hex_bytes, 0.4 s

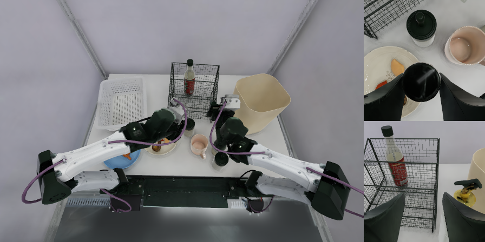R 147 548 422, 1 -9 100, 100 4 -1, 50. L -29 640 341, 50 61 62, 77 2 -64, 42. Camera 837, -1 86 51, 100 1 0

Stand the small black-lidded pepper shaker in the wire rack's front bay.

7B2A827AC82987F86D6C1C3569CA15C038184F9FFF
